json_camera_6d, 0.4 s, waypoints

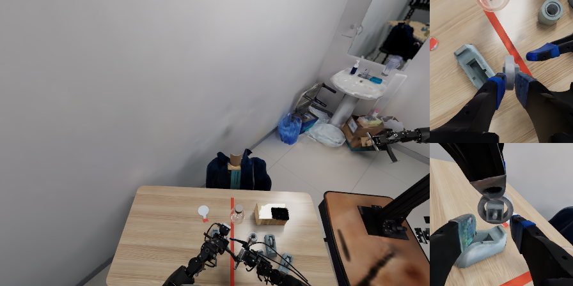R 70 509 1049, -82 -40 41, 53 -80 28, 33. L 47 487 1040, 35 20 92, 82 40 -40, 9. Camera 1278, -1 -69 -73
{"right": {"position": [0.070, 0.509, 1.049], "rotation": [-0.214, -0.442, -0.871, 0.531, -0.801, 0.276], "gripper": 0.033}, "left": {"position": [0.047, 0.487, 1.040], "rotation": [0.448, -0.894, 0.019, 0.822, 0.404, -0.401], "gripper": 0.009}}

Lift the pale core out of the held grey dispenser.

{"right": {"position": [0.064, 0.506, 1.053], "rotation": [-0.197, -0.476, -0.857, 0.544, -0.780, 0.308], "gripper": 0.033}, "left": {"position": [0.047, 0.487, 1.040], "rotation": [0.448, -0.894, 0.019, 0.822, 0.404, -0.401], "gripper": 0.000}}
